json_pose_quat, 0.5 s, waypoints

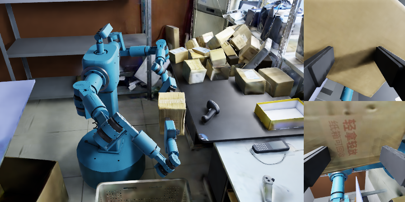R 464 -440 69, -16 98 -14, 1 -14 -99, 72. L 464 -256 100, 18 -98 -9, 47 0 88, 59. Camera 501 -1558 992, -9 82 -56, 99 11 0
{"right": {"position": [0.464, -0.440, 0.069], "rotation": [0.651, -0.754, -0.057, 0.060], "gripper": 0.072}, "left": {"position": [0.464, -0.256, 0.100], "rotation": [0.666, 0.698, 0.242, -0.102], "gripper": 0.059}}

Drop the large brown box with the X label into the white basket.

{"right": {"position": [0.446, -0.524, 0.025], "rotation": [0.652, -0.755, -0.044, 0.054]}, "left": {"position": [0.436, -0.343, 0.058], "rotation": [0.677, 0.688, 0.239, -0.107], "gripper": 0.058}}
